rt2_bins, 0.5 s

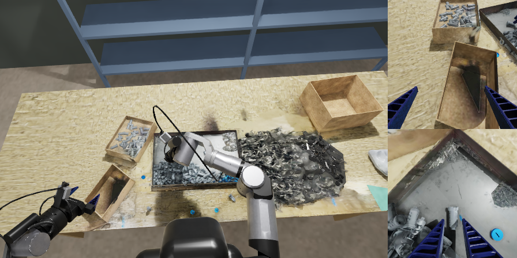R 522 57 36, 37 32 -87, 66 -75 1, 29. L 335 414 133, 74 -32 -59, -38 -93 2, 103. Camera 62 -37 1105, 48 -1 -88, -7 -100 -2

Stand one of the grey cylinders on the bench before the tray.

0 130 129 118 127 130 128 182 128 128 128 128 128 128 0
